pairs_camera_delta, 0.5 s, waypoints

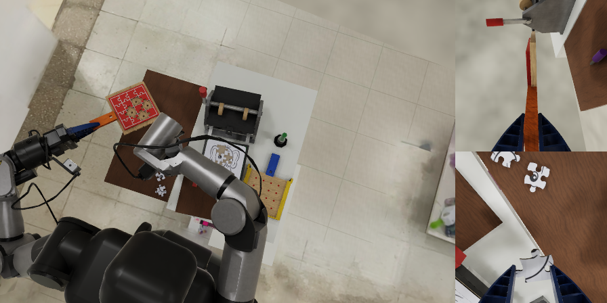R -163 17 1160, 0 17 98, -67 -73 13, 33. L -403 -80 1107, 87 -43 25, -15 25 96, 12. Camera 1245, 0 -18 -98

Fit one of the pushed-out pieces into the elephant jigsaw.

R: position x=+92 y=-21 z=+1 rotation rx=-0.2 ry=-2.9 rz=-17.2 grip=-5 | L: position x=+0 y=+0 z=+0 grip=-12
